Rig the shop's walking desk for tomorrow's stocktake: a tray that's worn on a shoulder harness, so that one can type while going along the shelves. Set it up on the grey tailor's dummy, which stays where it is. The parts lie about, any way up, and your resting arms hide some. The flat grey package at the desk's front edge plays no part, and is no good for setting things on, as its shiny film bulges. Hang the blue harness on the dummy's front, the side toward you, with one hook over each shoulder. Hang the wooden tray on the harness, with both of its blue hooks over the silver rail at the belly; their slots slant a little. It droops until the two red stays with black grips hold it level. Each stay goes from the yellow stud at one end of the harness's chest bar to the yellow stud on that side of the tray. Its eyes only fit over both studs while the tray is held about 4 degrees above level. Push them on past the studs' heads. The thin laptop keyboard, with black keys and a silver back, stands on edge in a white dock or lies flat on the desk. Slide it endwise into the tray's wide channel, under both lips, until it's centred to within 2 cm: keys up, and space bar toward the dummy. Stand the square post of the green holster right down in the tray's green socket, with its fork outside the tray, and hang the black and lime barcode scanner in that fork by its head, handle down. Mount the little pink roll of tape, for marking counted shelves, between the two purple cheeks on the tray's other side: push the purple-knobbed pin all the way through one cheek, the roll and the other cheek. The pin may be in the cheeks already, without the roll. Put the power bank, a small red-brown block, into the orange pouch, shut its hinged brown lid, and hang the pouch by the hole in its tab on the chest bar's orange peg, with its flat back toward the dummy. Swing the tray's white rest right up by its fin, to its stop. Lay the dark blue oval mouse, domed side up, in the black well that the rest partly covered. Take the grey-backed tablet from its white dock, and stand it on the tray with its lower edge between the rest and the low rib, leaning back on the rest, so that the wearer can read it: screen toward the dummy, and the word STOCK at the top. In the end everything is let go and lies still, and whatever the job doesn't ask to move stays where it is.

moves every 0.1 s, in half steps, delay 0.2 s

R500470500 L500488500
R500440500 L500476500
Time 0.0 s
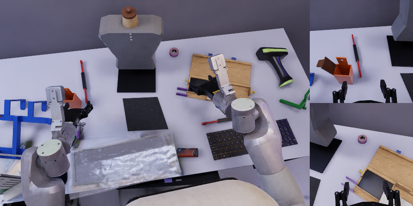C567 R542678346473560575593497536071e594666232 L428678321493557582600499509070e430670195

R499442506 L500478502
R513426507502508502500 L498464502
R528402502496514501500e575452586 L498446500e484496527
R559378503495526497500e565448603 L480410496500490500500e428470539
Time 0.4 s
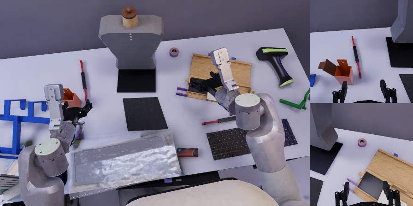C567 R542671346473561575594498535070e594666237 L428675321494557582600499508070e429670197

R582368502491536494500e657352631 L462392486496482501500
R600366500487546495500e721226639 L441388471489470502500e403444567
R629374492480556489500e723142621 L425382459485462501500e313342541
R638416487479552483500e666190575 L438410464487470501500e329342522
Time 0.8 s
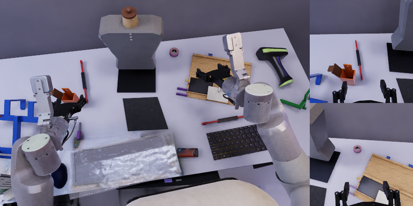C567 R544653348477560577597506525070e610649251 L424660320489559580598496517070e417662203

R649448494483550482500e604274519 L445448461484476507500e366362503
R638430506493548486500e558318488 L434448457482470506500e367298491
R597416507495540495500 L429430462487466503500
R569422513500530498500e513374488 L424430471492470508500
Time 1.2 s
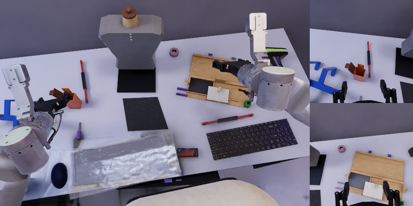C567 R559645345496570571600502503070e630615263 L418650315480565573595495531070e397643207

R557434512502524500500e509406486 L447448482497478505500e478384489
R547446510504520501500e507434485 L463460490499486504500
R535456510506514501500e505458485 L473468492500490502500
R516466510506506501500 L481476494500490502500
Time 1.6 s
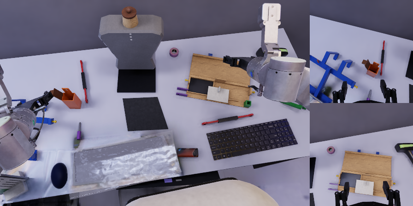C567 R566639345506572569600499493070e632599263 L408641309467570564588498547070e384610205

R503482507 L484478497500492502500
R502496502 L484478497500494502500
L484480497502494500500
L486482497500494500500
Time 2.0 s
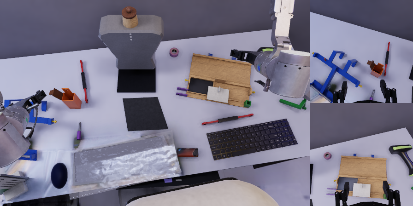C567 R569634346508570570599500489070e633594262 L405637308464571561586500552070e384602204

L489486495498494500500
L492486500
L496492501
hold
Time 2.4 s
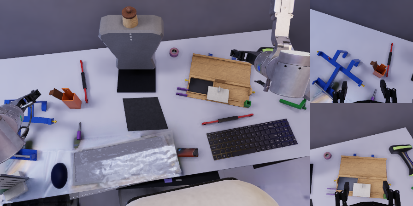C567 R569635346508571570599500489070e633594262 L403635307462571559584500555070e384597203

hold
L485518503498506500467
L472536504496512499467
L458556495493514496479
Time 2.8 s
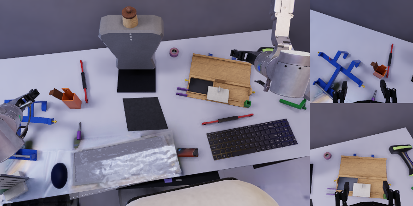C567 R569635346508571570599500489070e633594261 L403635307462571560584500554064e384597202

L457562492493516496495
L453566490490514498500
L470546489492508498500
L468544487492510498500
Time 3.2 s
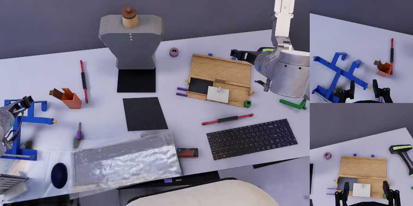C567 R569635346508571570599500489070e633594261 L396645308471573561590501543038e385601195

L464552488492516498500
L452564483489516495500
L466548486493510496500
L465546484492510498500
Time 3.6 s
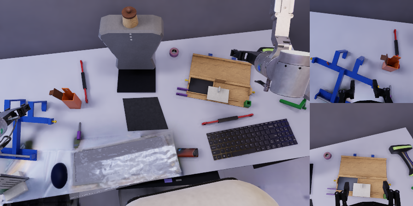C567 R569635346508571570599500489070e633594261 L389654306478577560595502532038e386604190

L465556482488518497500
L454564478486516497500
L467544484490510498500
L467544482490510498500
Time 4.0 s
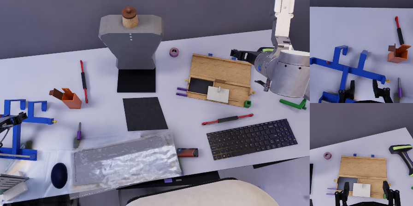C567 R569635346508571570599500489070e633594261 L382664304487581558598502520038e386604188

L463554482488518497500
L460560477486516497500
L469544483490512500500
L476536489492510500500
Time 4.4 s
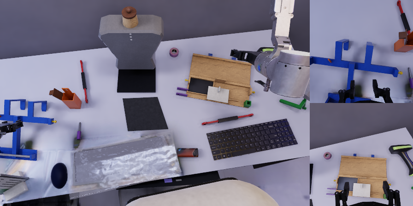C567 R569635346508571570599500489070e633594261 L375674300494585553600501509038e386604189

L481534492492510498500
L483532492492510498500
L485526493494508499500
L487520495494506499500
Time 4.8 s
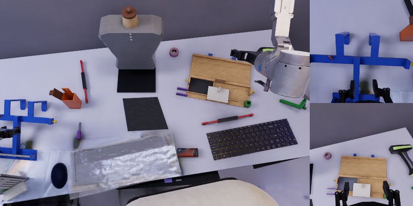C567 R569635346508571570599500489070e633594261 L371681298499588548600501500038e385604192

L489518495496504499500
L492514498496504499500
L493516494
L493514496498504502500
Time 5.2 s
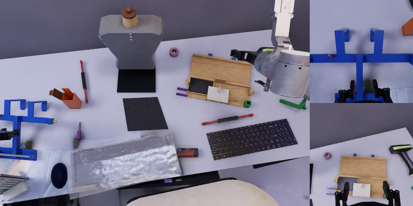C567 R569635346508571570599500489070e633594261 L368685297502589546600500496038e385603194

L493516496496506499500
L496508499
L498504500
hold
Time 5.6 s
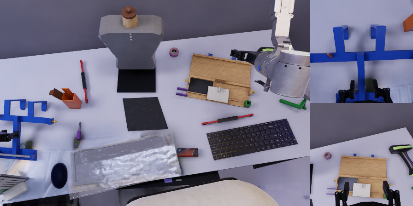C567 R569635346508571570599500489070e633594261 L367688297504590544600499493038e385603196

hold
L499516506
L497532514
L497536514
L498532510
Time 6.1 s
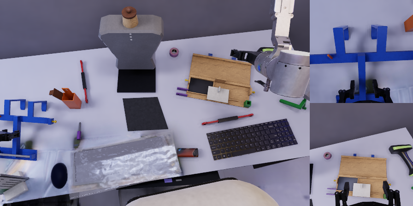C567 R569635346508571570599500489070e633594261 L367689298504590544600499493038e384603198

L500530510
L500530510
L501518506500500502462
L498508500500500502462
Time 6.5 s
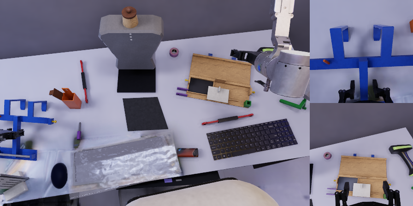C567 R569635346508571570599500489070e633594261 L366696300504590544600499493038e384603203

L500502500500500500476
L500500498500500500485
L500500498500500500485
L500500498500500500485
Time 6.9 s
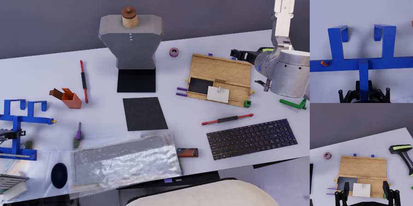C567 R569635346508571570599500489070e633594261 L366697301503590544600500493016e384604204

L500486500
L500470500
L499458504
L499456506
L499472506
L499486506
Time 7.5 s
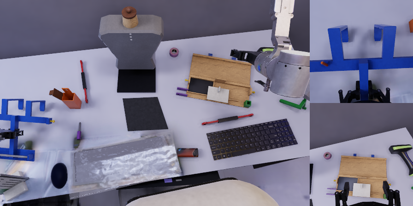C567 R569635346508571570599500489070e633594261 L366692300503590543600500493016e384603202

L499494504
L499496504
L500496502
hold
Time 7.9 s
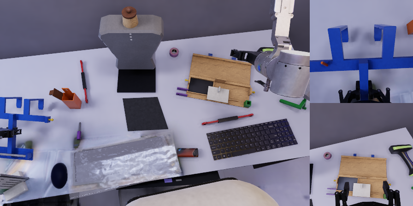C567 R569635346508571570599500489070e633594261 L366690301503590543600500493016e384603201

hold
L499498504
L499498504
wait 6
L503494513504502499490
L506488528511504498490
L510478547519508498490
L514474558525510497490
L510484537515506497490
L511486535515506499490
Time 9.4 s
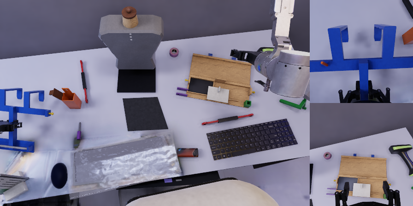C567 R569635346508571570599500489070e633594261 L368686309506585553599500489016e384603202

L513476552523508499490
L516474557523508497490
L517478555523508499490
L520476558525508499490
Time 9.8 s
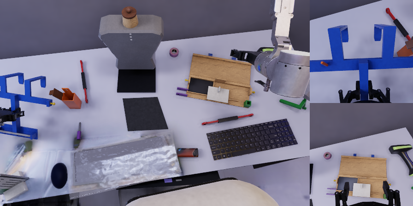C567 R569635346508571570599500489070e633594261 L370681319510576565599501483016e384603205

L520478556523506499490
L522480556523506499490
L526480559527506500490
L525482555524504501490
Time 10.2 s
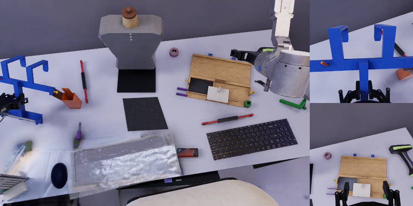C567 R569635346508571570599500489070e633594261 L374676331514562577598504479016e384604210

L527484553524502501490
L533480556527504500490
L534486550522504501490
L535486547524502501490
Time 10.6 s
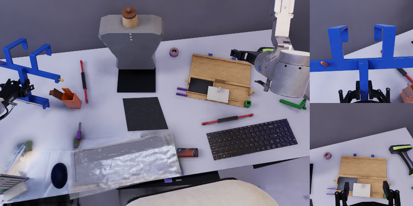C567 R569635346508571570599500489070e633594261 L379670343516546587597509478016e385607215

L543480548529502500490e509530526
L542486542525502499490e509530524
L552488524521502496490
L563486512521502496490
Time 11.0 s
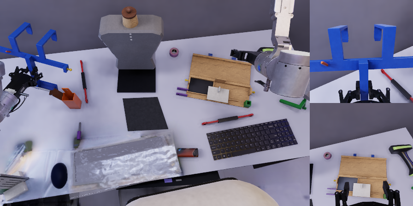C567 R569635346508571570599500489070e633594261 L387666354517528594597514478016e386611221

L574482508523504497490
L575484494519506496490
L574488479516506493490
L569488474516504493490
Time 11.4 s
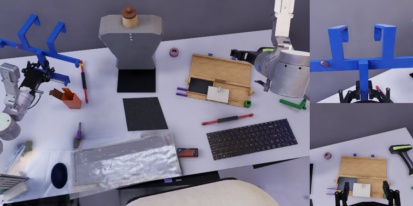C567 R569635346508571570599500489070e633594261 L399662356519511598597516480016e387614224

L547496480509504496490
L548496476507504497490
L554488469511502496490
L569490464511504494490e500516484
